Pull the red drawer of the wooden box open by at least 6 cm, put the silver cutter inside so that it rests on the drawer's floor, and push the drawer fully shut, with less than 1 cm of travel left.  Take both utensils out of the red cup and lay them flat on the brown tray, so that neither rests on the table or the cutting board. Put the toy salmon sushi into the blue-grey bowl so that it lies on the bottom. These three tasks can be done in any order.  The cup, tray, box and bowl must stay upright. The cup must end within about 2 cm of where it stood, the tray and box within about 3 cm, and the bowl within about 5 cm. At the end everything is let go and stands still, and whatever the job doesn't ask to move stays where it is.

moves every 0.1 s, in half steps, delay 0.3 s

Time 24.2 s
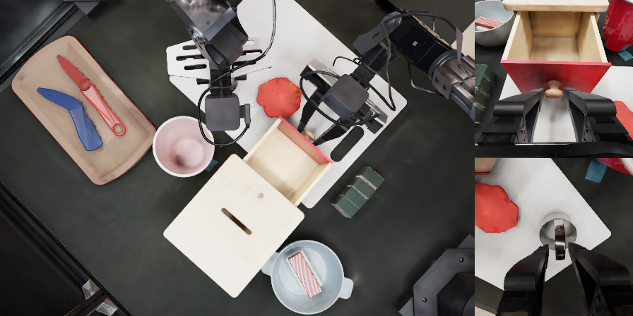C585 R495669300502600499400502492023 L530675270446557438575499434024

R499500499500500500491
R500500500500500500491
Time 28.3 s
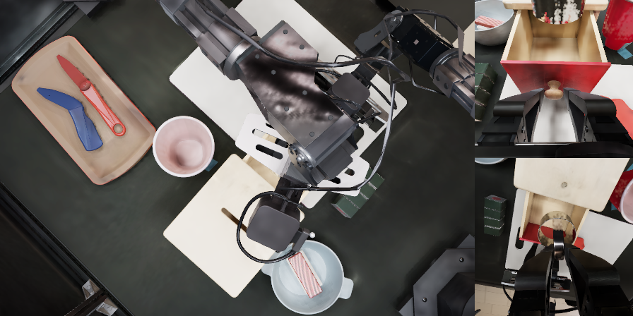C585 R520641261501600498408502540010 L531675271447557438575499434024

R499608504
R497598506
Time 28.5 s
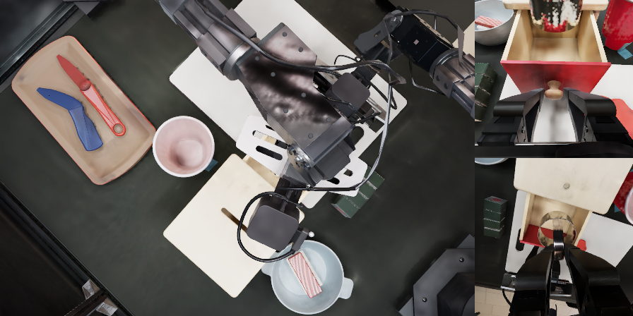C585 R520647261501600498408502540010 L531675271447557438575499434024

R496574504
R496556504
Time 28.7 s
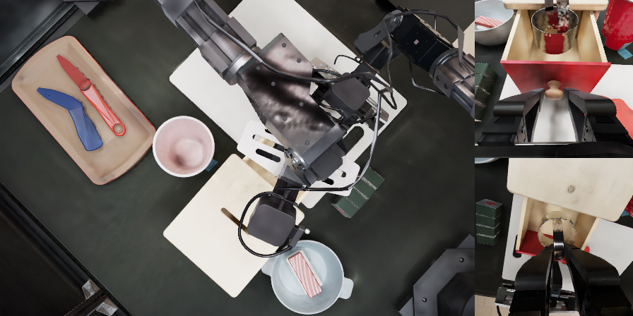C585 R520656261501600498408502540010 L531675271446557438575499434024

R494540506
R494530506506500503491
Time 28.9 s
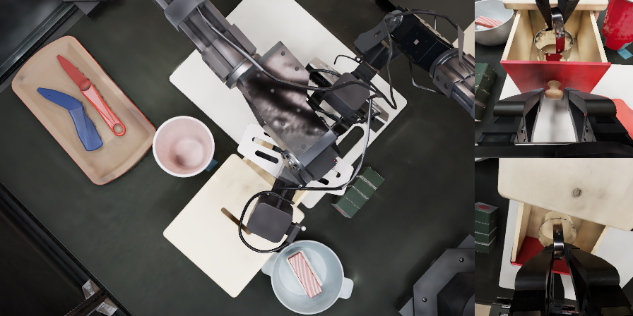C585 R521660261502600497408503540010 L531675271446557438575499434024

R494528506506500503520 L499500501500500500518
R493524504506500503520 L500500500500500500518
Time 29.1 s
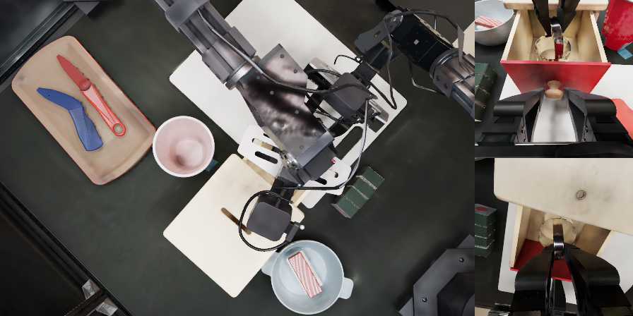C585 R521662261502600497408503540010 L531675271446557438575499434024

R493526504504500504516 L500500500500498500516
R491526503504500504500 L504504499
